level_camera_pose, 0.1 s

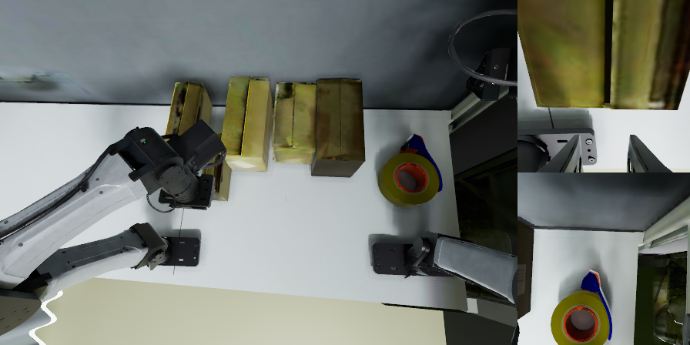R 359 404 261, 1 90 44, 100 0 -3, 98. L -189 592 114, -2 100 -8, 100 1 -8, 31. Camera 712, -8 95 28, 100 9 0
R590601315501590544600500497098 L453648278498600492600501492031

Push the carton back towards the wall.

L453655278499600490600500492029
